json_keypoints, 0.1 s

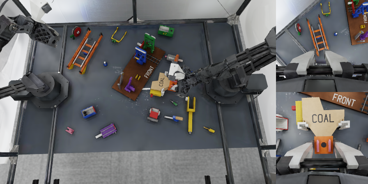R 0 -190 70, 13 47 -87, 97 -24 1, 44. L 150 332 299, 38 -34 -86, -66 -75 0, 19. Camera -319 -13 968, 30 1 -95, -2 -100 -1
{"right": {"points": [-14.7, -246.4, 174.8, -30.7, -182.2, 69.7, 31.5, -197.5, 70.4]}, "left": {"points": [104.2, 372.2, 402.6, 137.1, 317.1, 299.3, 162.9, 346.7, 299.3]}}

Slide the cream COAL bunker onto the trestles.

{"right": {"points": [-29.6, -244.4, 213.7, -31.9, -174.8, 115.5, -12.3, -178.7, 114.3]}, "left": {"points": [104.1, 372.2, 402.6, 137.2, 317.5, 299.3, 162.6, 346.6, 299.2]}}
